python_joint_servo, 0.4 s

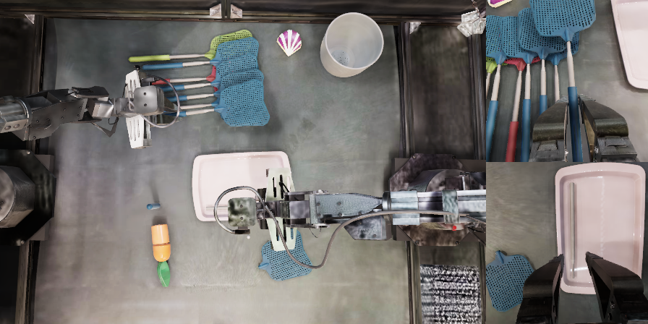R joints 3 3 33 0 34 2, -19 -74 75, -2 35 -94, 100 5 0, 25. L joints 38 6 50 -111 24 137, 181 105 49, 6 -75 -66, -100 -8 0, 11. Camera 0 -9 854, 10 -4 -99, 1 -100 4
right.servo_j([0.057, 0.052, 0.569, 0.000, 0.591, 0.027])
right.gripper.move(0.025)
left.servo_j([0.670, 0.110, 0.866, -1.932, 0.426, 2.383])
left.gripper.move(0.011)

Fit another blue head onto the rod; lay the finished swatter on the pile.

right.servo_j([0.056, 0.052, 0.570, 0.001, 0.590, 0.025])
right.gripper.move(0.026)
left.servo_j([0.659, 0.133, 0.860, -1.961, 0.408, 2.400])
left.gripper.move(0.000)
